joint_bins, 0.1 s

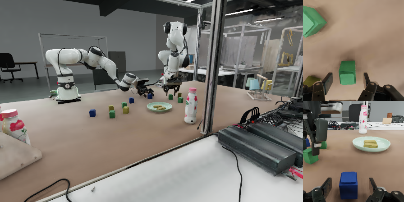R joints -43 -87 118 -103 -6 150 112, 299 83 25, 95 3 -32, 4 -100 1, 76. L joints -22 27 -14 -122 6 134 -13, 411 228 39, -21 9 -97, -44 -90 1, 65. Camera 1441 -610 386, -81 51 -29, 53 85 0

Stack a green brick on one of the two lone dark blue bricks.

127 129 129 128 124 127 130 220 128 129 128 128 128 129 128 186
